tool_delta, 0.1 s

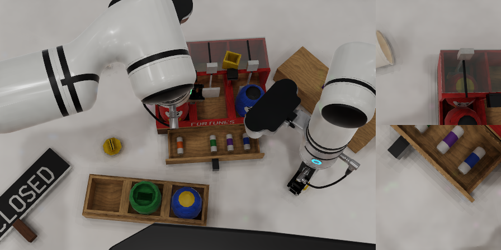R 207 745 181, 8 99 -7, 67 0 74, 32. L -19 632 290, 2 95 31, 100 -4 5, 45. Camera 764, 0 93 36, 100 0 0

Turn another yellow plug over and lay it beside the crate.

R508492472506508495468 L490491482480495494471
